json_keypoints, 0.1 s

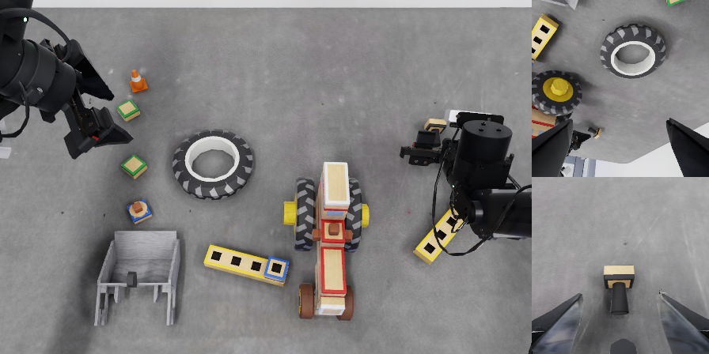R 480 -309 52, 86 -10 -50, -11 -99 0, 58. L 361 189 251, 24 -46 -86, 88 47 -1, 74. Camera -3 2 716, 51 0 -86, 1 -100 1
{"right": {"points": [376.5, -297.7, 112.5, 483.9, -270.4, 52.2, 475.2, -348.2, 52.3]}, "left": {"points": [332.9, 243.8, 353.8, 402.9, 210.9, 250.7, 320.0, 166.8, 251.3]}}

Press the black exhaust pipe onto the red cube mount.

{"right": {"points": [382.3, -300.0, 112.8, 487.0, -270.7, 48.9, 480.1, -348.0, 49.3]}, "left": {"points": [332.8, 243.9, 353.5, 403.1, 211.1, 250.4, 319.4, 166.7, 251.0]}}
